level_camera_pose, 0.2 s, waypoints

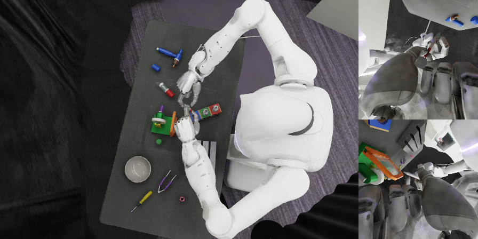R 46 1220 326, 9 62 -78, 99 2 14, 19, tips -48 -75 197, -47 -101 194, -28 -72 101, -7 -73 95, 13 -82 86. L 57 1177 293, 17 48 86, -77 -48 42, 5, tips -42 82 189, -43 95 189, -26 75 101, -7 77 96, 12 80 85. Camera 1402, 0 98 21, 100 0 0
R511805332509562422599502514019t500500500i500500500m500500500r500500500l500500500 L514794323517548586423452542005t500500500i500500500m500500500r500500500l500500500

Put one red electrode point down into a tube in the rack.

R509798339510563423599502514023 L514794323517548586423453542000t499499501i500501500
